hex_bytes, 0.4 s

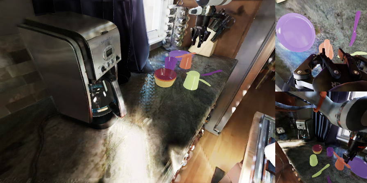R 381 280 864, 0 100 -1, 42 -1 -91, 45. Camera 428, 1 61 79, 100 -1 0

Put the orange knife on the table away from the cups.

8097F78858058007B0809
